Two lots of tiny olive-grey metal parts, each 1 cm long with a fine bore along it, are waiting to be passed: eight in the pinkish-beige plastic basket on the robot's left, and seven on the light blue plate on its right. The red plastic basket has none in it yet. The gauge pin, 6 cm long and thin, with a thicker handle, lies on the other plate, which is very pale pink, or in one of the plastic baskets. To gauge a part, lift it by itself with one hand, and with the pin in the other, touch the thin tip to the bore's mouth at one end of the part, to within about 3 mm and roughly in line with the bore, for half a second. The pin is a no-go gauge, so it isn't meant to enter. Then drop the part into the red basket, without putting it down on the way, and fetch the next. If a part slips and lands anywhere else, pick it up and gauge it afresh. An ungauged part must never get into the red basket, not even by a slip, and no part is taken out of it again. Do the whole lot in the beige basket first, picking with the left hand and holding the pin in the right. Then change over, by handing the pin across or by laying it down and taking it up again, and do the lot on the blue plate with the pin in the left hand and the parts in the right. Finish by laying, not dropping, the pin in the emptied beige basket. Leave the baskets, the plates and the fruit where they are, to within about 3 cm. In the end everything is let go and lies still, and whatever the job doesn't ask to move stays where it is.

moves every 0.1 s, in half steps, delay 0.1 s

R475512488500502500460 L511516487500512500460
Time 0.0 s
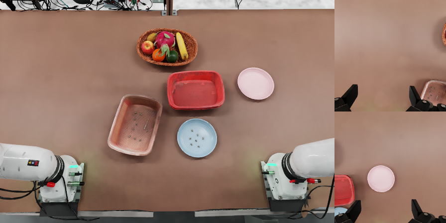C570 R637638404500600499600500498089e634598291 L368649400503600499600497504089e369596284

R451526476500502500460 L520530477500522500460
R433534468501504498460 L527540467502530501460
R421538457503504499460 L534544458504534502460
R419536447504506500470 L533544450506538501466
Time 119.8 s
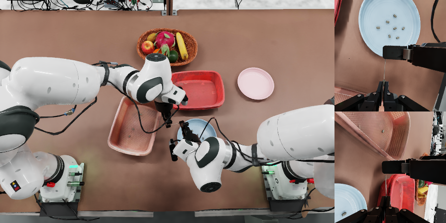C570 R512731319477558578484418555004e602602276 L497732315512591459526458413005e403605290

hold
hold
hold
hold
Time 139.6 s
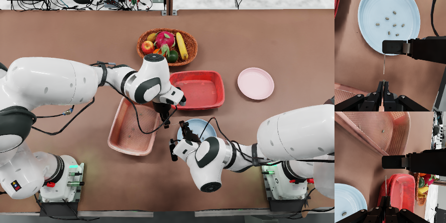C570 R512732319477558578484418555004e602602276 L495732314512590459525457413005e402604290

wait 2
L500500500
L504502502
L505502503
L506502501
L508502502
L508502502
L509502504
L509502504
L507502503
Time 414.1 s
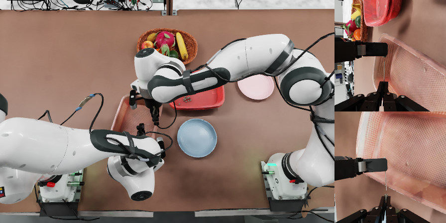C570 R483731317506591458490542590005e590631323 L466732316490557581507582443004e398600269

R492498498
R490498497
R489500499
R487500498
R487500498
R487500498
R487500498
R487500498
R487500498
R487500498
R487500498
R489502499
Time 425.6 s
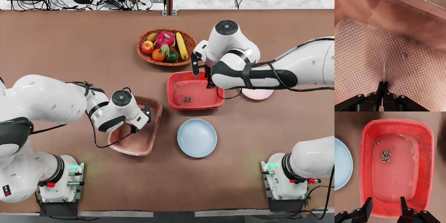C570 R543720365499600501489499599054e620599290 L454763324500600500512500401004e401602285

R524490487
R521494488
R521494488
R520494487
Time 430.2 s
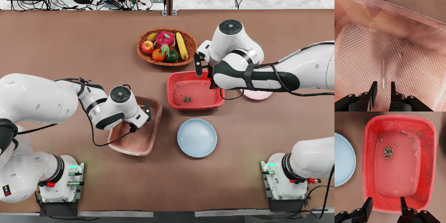C570 R546718363500600500488500599054e619598286 L454753324500600499510499400027e392599281

L461352530
L457358534504494502500
L456364536504494502500
L466406533505496503500
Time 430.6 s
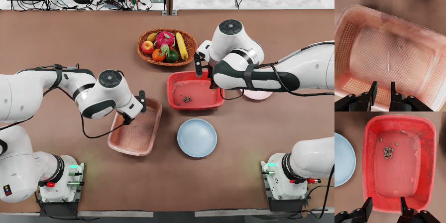C570 R546718363500600500488500599054e619598286 L451732326501600497510497401027e372595274

L479444530505496503500
L485480526507498503500
L488500525506498505500
L488506525505498507500
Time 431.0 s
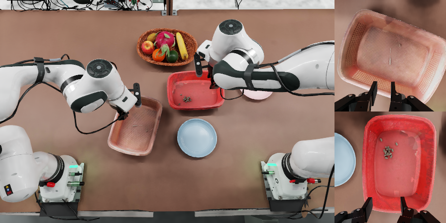C570 R546718364500600500488500599054e619598286 L449722327503600497511497401027e362595269

L490504524505498507500
L492504521504498506500
L497504516503496504500
L501504512
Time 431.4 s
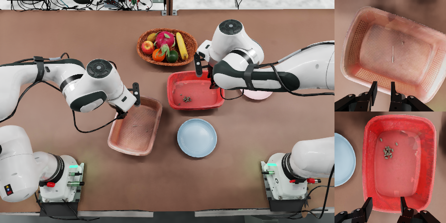C570 R546718363500600500488500599054e619598286 L447722329501600499510499401027e362595269

L505502509
L506500505
L505500504
L504500502
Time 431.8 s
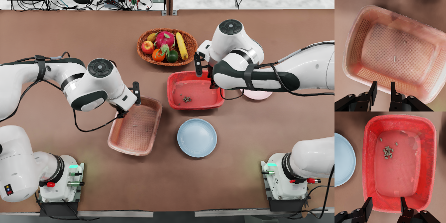C570 R546718363500600500488500599054e619598286 L447722330500600500512500401027e363595270

hold
hold
hold
hold
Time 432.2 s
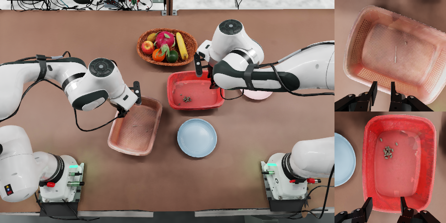C570 R546718363500600500488500599054e619598286 L447722330500600500512500401027e364595270

hold
hold
hold
hold
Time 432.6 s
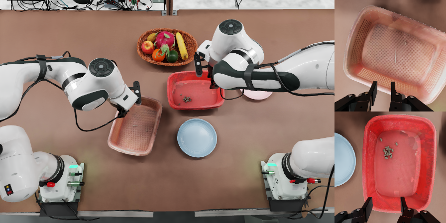C570 R546718363500600500488500599054e619598286 L447722330500600500512500401027e364595270

hold
hold
hold
hold
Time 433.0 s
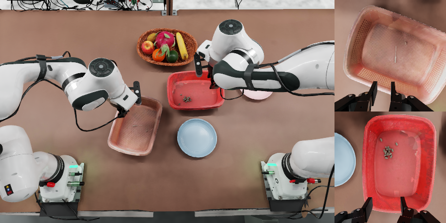C570 R546718363500600500489500599054e619598286 L447722330500600500512500401027e364595270

hold
hold
hold
hold
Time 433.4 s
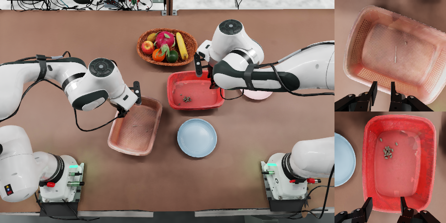C570 R546718363500600500489500599054e619598286 L447722330500600500512500401027e364595270

done
